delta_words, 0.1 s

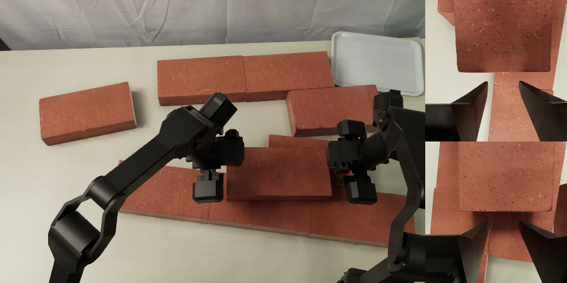R 291 879 319, -29 96 0, 0 0 100, 45. L 10 876 321, 28 96 -1, -1 0 -100, 44. Camera 975, 0 91 41, 100 0 0

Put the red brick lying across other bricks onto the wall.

R left 9 down 9 away 1 tipaway 0 L right 9 down 9 tipaway 0 open 1
